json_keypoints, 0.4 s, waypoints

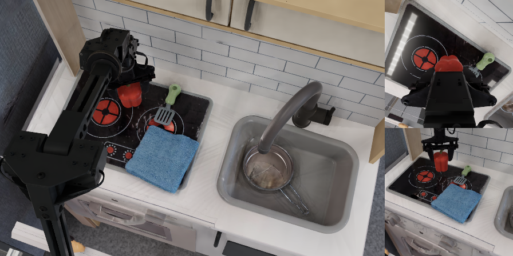R 354 71 140, -1 0 -100, 57 -82 -1, 42. Camera 19 -171 919, 36 13 -92, 34 -94 0
{"arm": {"points": [355.4, 71.4, 259.9, 336.6, 97.0, 140.1, 371.8, 45.7, 139.8]}}

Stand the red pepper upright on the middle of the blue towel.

{"arm": {"points": [309.6, 22.1, 270.3, 296.0, 43.9, 150.2, 325.5, 0.8, 150.4]}}
